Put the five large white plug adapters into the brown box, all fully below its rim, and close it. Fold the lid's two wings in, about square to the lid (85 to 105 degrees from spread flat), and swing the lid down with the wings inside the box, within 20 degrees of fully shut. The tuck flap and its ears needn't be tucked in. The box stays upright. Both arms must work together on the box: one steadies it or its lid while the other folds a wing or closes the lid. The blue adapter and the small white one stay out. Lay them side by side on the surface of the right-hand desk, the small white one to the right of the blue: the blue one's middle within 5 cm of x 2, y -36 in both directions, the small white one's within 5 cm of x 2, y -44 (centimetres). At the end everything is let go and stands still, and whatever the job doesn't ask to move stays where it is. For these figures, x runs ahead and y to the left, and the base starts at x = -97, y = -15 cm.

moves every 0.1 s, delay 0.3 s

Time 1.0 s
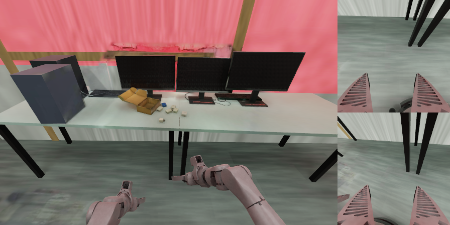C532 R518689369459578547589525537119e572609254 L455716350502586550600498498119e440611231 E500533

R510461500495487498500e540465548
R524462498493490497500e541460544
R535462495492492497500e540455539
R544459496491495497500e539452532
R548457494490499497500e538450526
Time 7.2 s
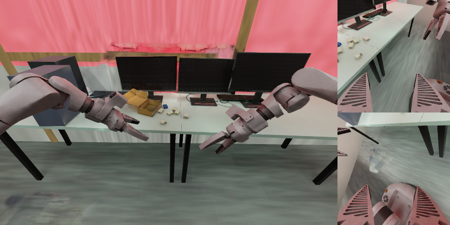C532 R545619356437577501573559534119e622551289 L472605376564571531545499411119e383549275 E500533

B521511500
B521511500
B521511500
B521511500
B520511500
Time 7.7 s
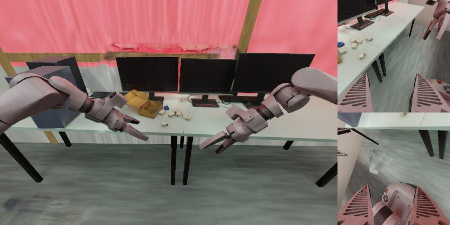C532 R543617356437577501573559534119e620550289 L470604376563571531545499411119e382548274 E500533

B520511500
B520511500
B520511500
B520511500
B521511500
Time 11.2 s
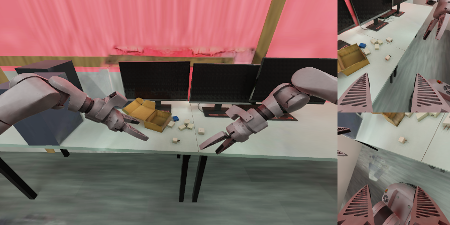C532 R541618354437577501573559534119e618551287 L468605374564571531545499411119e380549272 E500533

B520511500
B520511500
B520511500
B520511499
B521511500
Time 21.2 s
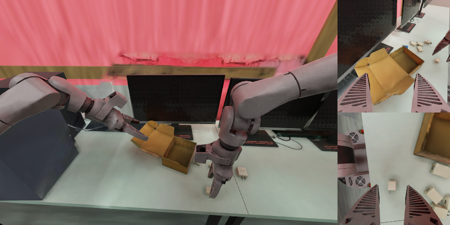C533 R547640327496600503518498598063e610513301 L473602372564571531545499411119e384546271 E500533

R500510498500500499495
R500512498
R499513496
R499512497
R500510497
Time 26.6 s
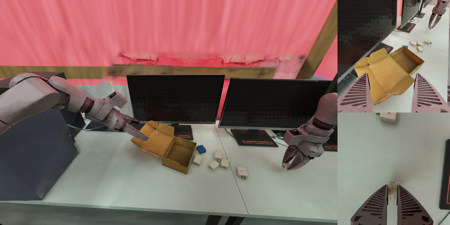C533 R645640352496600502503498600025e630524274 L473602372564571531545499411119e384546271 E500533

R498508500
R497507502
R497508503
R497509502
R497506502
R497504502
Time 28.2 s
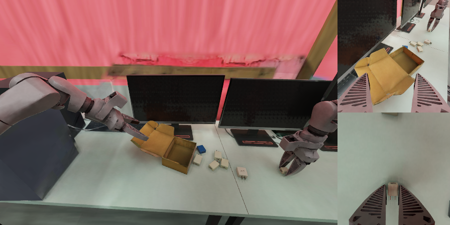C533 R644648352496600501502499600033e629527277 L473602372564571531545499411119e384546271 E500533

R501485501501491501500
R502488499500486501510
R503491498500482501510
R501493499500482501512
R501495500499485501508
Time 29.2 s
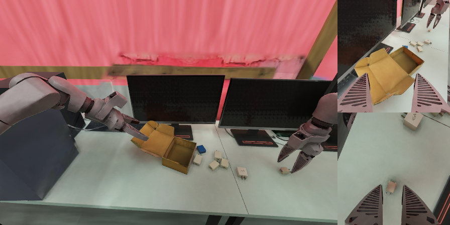C533 R643641353493600499468499595054e628527280 L473602372564571531545499411119e384546271 E500533

R502501499
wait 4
R487500504500493500500e499497502
R453498512501476501500e493493512
R410496516501456503500e486487523
R385492506499443504500e478482531
R387491487496441504500e475482532
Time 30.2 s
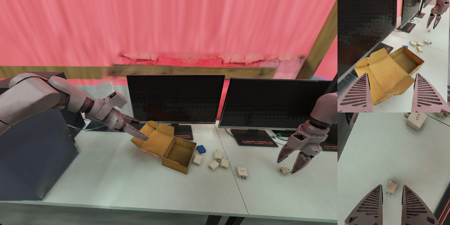C533 R638641354494600497455500589054e626526283 L473602372564571531545499411119e384546271 E500533

R409491473495449503500e476484527
R445493475496467502500e484489517
R475495489498486501500e492495508
R492497499500496500500
R498498501
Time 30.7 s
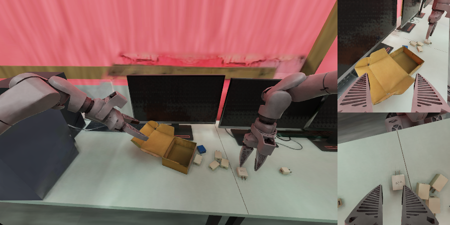C533 R591639350496599487403499522054e618520294 L472602372564571531545499411119e384546271 E500533

R498498502
R498498503
R498498502
R499498501
hold
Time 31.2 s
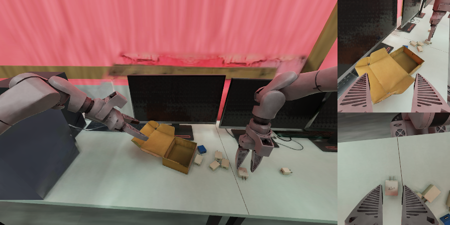C533 R589639349496599486402499519054e616519295 L473602372564571531545499411119e384546271 E500533

hold
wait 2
R501506500499501501500
R502512500
R503517498
R503517498
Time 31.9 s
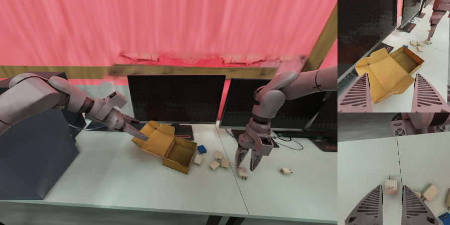C533 R589638351496599487402498520054e616520296 L473602372564571531545499411119e384546271 E500533

R502516498500501500500
R500516498
R499511499
R500508499
R500508500
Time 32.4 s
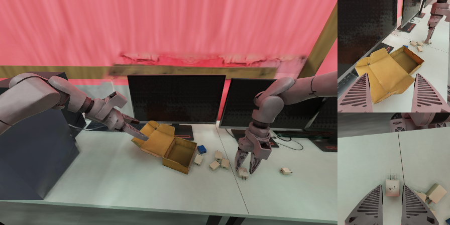C533 R590645350495599486402498521054e616523297 L473602372564571531545499411119e384546271 E500533

R500506500500500500460
R500503500500500500460
R500502500500500500461
R500502499500500500461
R500502499500500500461
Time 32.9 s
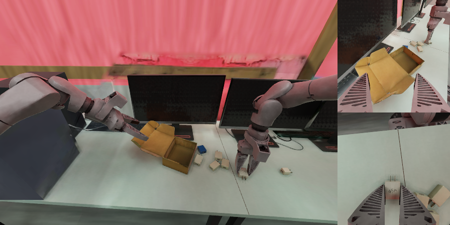C533 R590648350495599486402498521040e616524297 L473602372564571531545499411119e384546271 E500533

R500496499499504500490
R500490500499508500490
R502487501500509499490
R502488501501514499490
R502490501501519500490
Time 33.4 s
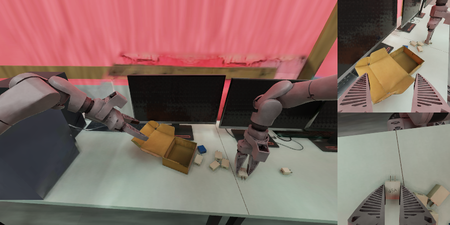C533 R590646350494599485403498526040e616524296 L473602372564571531545499411119e384546271 E500533

R503490502501521500490
R502490501500521500490
R502490501500521500490
R502491501500520499490
R502491501500520499490
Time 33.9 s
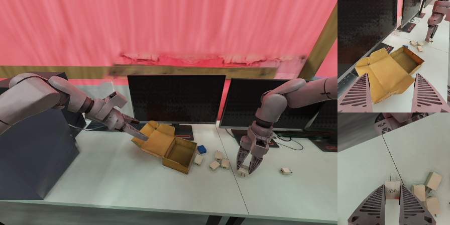C533 R590641350490599488416498554040e621520291 L473602372564571531545499411119e384546271 E500533

R502490500500520500490
R502494500500512500490
R502498500501504500490
R501500498
R502500499
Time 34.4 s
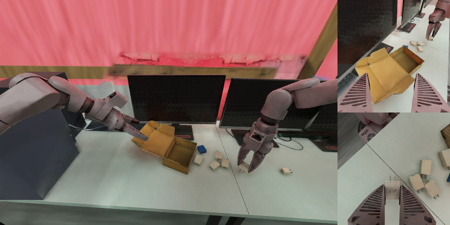C533 R591637350487599492436498577040e624517285 L473602372564571531545499411119e384546271 E500533

R502500500
R502500499
hold
hold
hold
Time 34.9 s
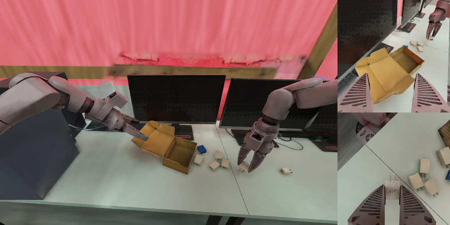C533 R591637350487599492437498578040e624517285 L473602372564571531545499411119e384546271 E500533

hold
R498499504500501500490e498499503
R489496516501503499490e493498510
R476493530503506499490e486496519
R463490540504508499490e479494526
R451489546505510499490e472494531
R438490545505511500490e465495535
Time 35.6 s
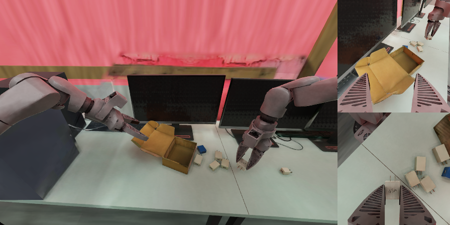C533 R587635356488599495441497581040e621516289 L473602372564571531545499411119e384546271 E500533

R427493537503511501490e459497536
R418495527501511501490e453501536
R414500513499511501490e450504533
R414504498497511501490e449506528
R418507485496509500490e450508523
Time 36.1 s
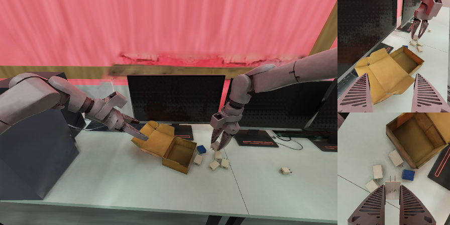C533 R555629378487599505459490591040e605514304 L473602372564571531545499411119e384546271 E500533

R427509475495507500490e454510517
R439509471494506500490e461510512
R455507473494505500490e470508508
R472505481496502500490e481505504
R487503491e492503502
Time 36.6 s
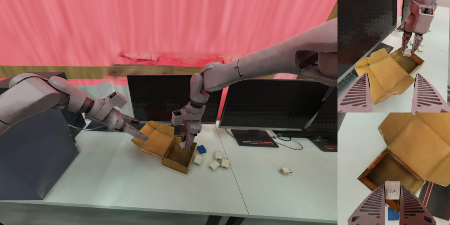C533 R518631373486599501475495597040e584516315 L473602372564571531545499411119e384546271 E500533

R493501496
R496500497
R496500498
R496500498
R496500498
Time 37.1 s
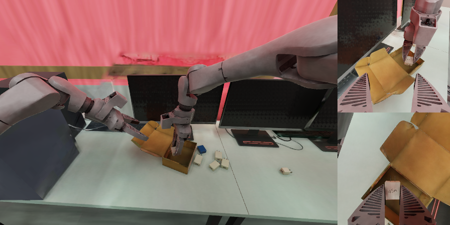C533 R512632369486599498477498597040e578518317 L473602372564571531545499411119e384546271 E500533

R497500498
R498500498
R498500499
R499500499
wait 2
R500505499
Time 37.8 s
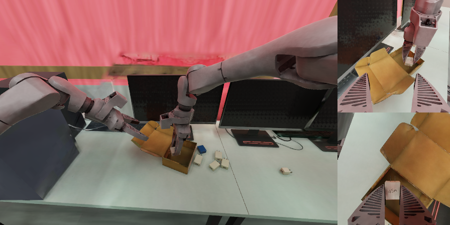C533 R511632368486599498477499597040e577519317 L473602372564571531545499411119e384546271 E500533

R499511500
R500515500
R500516500
R501517501
R502517501
R502517501
R502517501
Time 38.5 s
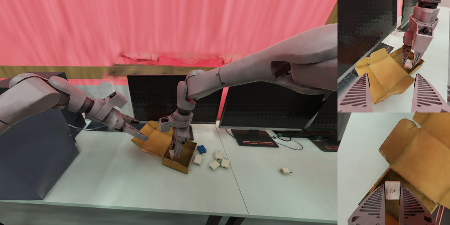C533 R510638368485599498477499597040e576522317 L473602372564571531545499411119e384546271 E500533

R502514501
R502512501
R502510501
R503509501
R503506501501499500514
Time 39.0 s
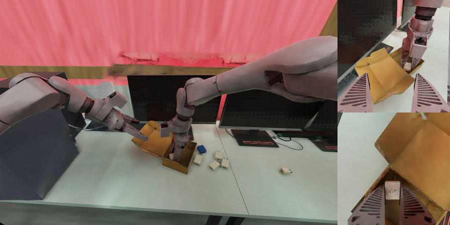C533 R509645368485599498477499597040e576526318 L473602372564571531545499411119e384546271 E500533

R502503501501499500508
R503502501500499500507
R503501502
R504501501
R504502501
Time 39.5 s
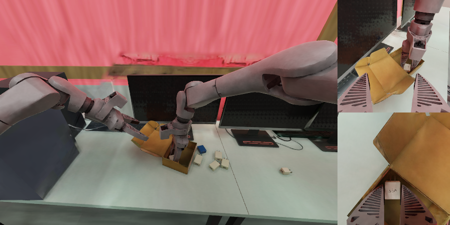C533 R509646368485599498477499597045e576528318 L473602372564571531545499411119e384546271 E500533

R502495501
R501488500
R501484501
R500483502
R499482501
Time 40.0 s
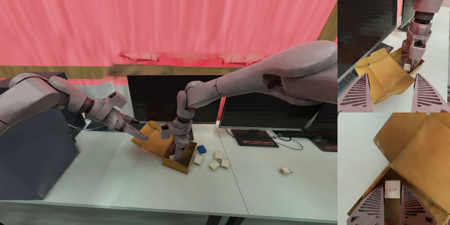C533 R510645368485599498476499597045e576527318 L473602372564571531545499411119e384546271 E500533

R499481501
R499481501
R499482502
R499482501
R499481501
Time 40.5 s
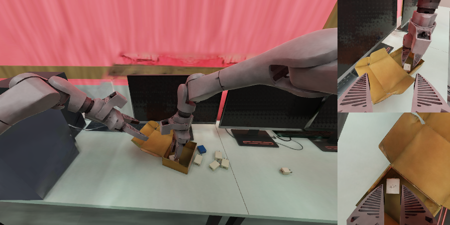C533 R511638368486599498476499597045e577522317 L473602372564571531545499411119e384546271 E500533

R498481501
R498481501
R499484501
R499490501
R499494501
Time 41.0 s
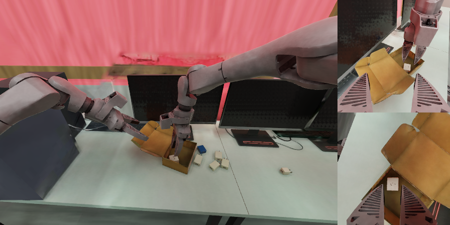C533 R510631368486599498476499597045e578518317 L473602372564571531545499411119e384546271 E500533

R499496500
R498497500
R498497500
R498497500
R499498500
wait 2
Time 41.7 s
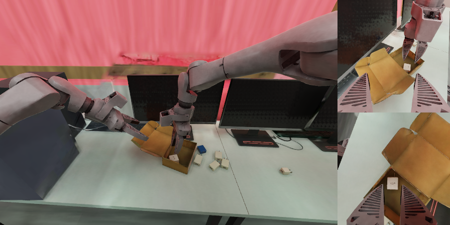C533 R510628368485599498476499597045e578516317 L473602372564571531545499411119e384546271 E500533

hold
R506500503501499500500e503499499
R522501510502496499500e514497497
R545504516504492499500e528495493
R563507514504488499500e541493487
R572508506503486500500e547493482
R574509492500485500500e549495478
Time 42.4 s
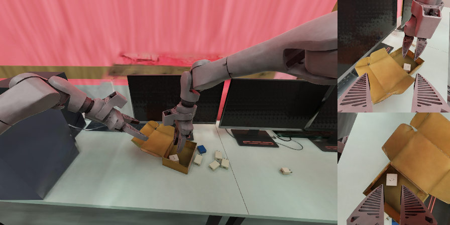C533 R519629371487599499471497596045e584515314 L472602372564571531545499411119e384546271 E500533

R571511478498485500500e546497475
R562511469497486501500e541498475
R546509468496489501500e532499478
R527505478497493501500e519500486
R512503489499497501500e508500494
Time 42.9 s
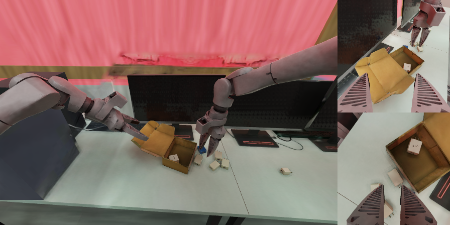C533 R554635365488599496447497585045e603513306 L473602372564571531545499411119e384546271 E500533

R504501496
hold
R501501499
R502502499
R502502499
